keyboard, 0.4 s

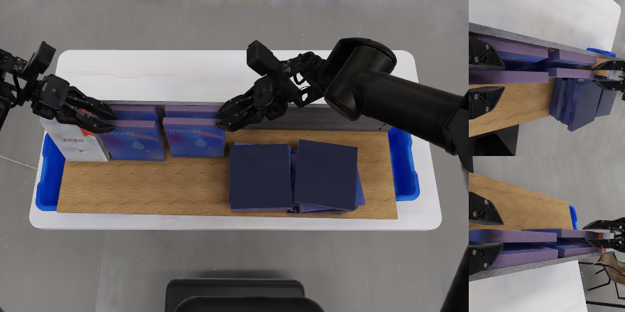R -30 741 324, -78 62 -12, 2 22 98, 25. L -297 750 322, 76 63 -18, -3 -25 -97, 24. Camera 1002, 0 95 30, 100 0 0

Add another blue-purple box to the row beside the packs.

R> d22 r18 w3 L> a22 r18 w5 z2
